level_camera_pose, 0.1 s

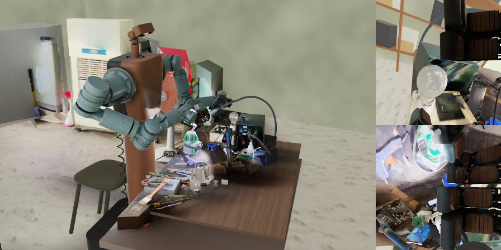R 50 716 1895, 22 91 -35, -71 -10 -70, 0, tips -68 -88 89, -68 -96 101, -41 -91 86, -14 -82 62, 5 -92 53. L 233 698 2079, 76 60 -25, 1 -40 -92, 147, tips -81 47 121, -118 210 87, -92 222 82, -12 82 61, 8 92 53. Camera 842, 0 34 94, 100 0 0
R512679724522591465429490430000t500500500i500500500m500500500r500500500l500500500 L558675770576560475501460408147t500500500i500500500m500500500r500500500l500500500

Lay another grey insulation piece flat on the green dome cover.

R512680724522592466429491430013t499503505i499497502m496488512 L559674770576560474501460408147
